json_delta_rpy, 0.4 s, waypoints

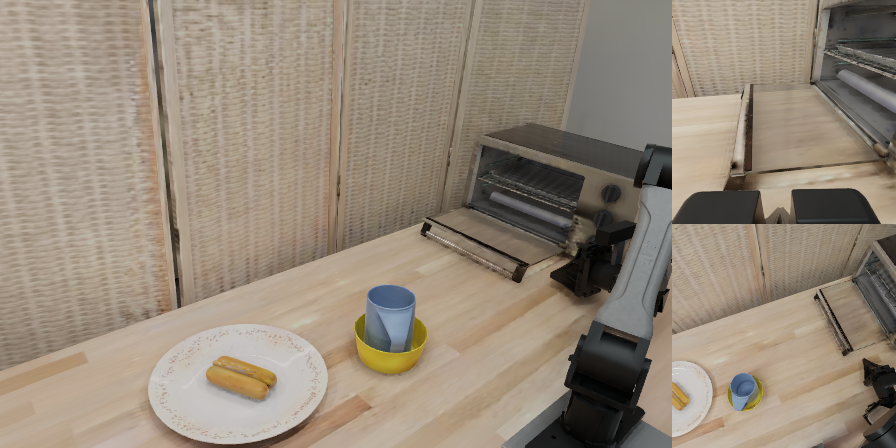R 250 -352 24, 99 -12 -11, -13 -99 -2, 0. Camera -177 596 557, 70 -58 -42, -62 -78 4

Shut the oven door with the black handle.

{"arm": {"position": {"x": 35.5, "y": 2.1, "z": -11.2}}}
